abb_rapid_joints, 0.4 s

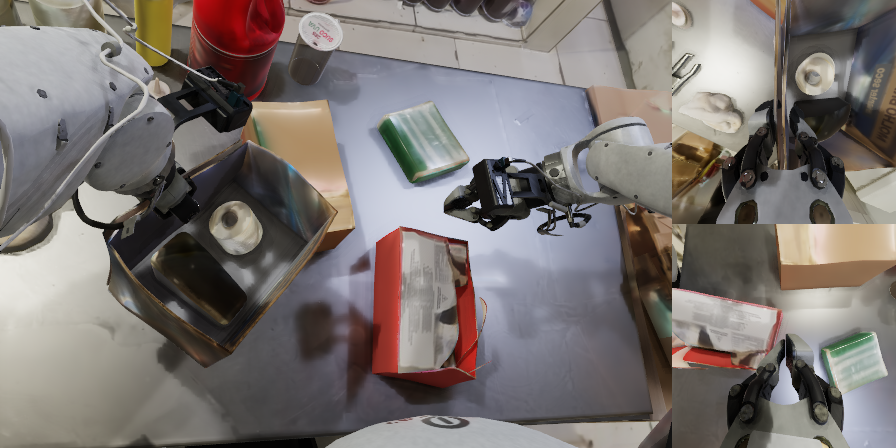R joints -140 57 99 -85 -35 -39 -37, 423 -209 139, -3 69 -73, 100 8 3, 0. L joints 115 64 -104 -112 -40 -19 -28, 388 187 227, 10 -30 -95, -73 -67 13, 12. Camera 139 210 857, 32 -30 -90, -7 -95 29
T_ROB_R: MoveAbsJ [-139.9,57.4,98.8,-84.9,-34.5,-39.4,-37.5], vmax, fine, tool0;
T_ROB_R: g_MoveTo 0.0;
T_ROB_L: MoveAbsJ [114.7,63.7,-103.9,-112.4,-40.2,-18.8,-27.8], vmax, fine, tool0;
T_ROB_L: g_MoveTo 11.5;

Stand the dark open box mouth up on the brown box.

T_ROB_L: MoveAbsJ [119.6,69.1,-112.2,-107.7,-58.6,-1.7,-29.9], vmax, fine, tool0;
T_ROB_L: g_MoveTo 0.0;
